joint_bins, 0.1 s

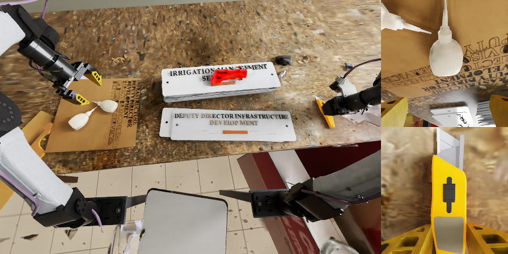R joints -43 121 85 -48 -8 -48, 321 -573 19, 18 3 -98, 10 -100 -2, 27. L joints 11 127 112 -86 18 -58, 387 332 100, -13 -34 -93, 94 -34 -1, 76. Camera 60 -2 557, 37 -2 -93, -4 -100 1

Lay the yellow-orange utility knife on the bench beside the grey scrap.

128 128 128 128 128 128 60 128 128 128 128 128 128 205
